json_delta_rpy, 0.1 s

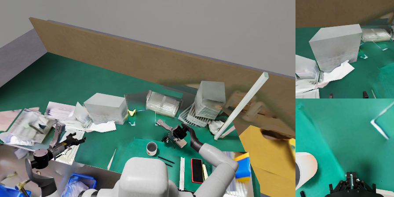R 476 -132 49, 26 30 -92, 76 -64 0, 5. L 358 429 283, 75 -32 -58, -37 -93 3, 71. Camera -59 -8 1217, 62 1 -78, 3 -100 1

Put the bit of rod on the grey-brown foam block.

{"right": {"position": {"x": 1.3, "y": -8.3, "z": -0.2}, "rotation": {"roll": -0.1, "pitch": 0.1, "yaw": -0.6}, "grip": 0.00}}
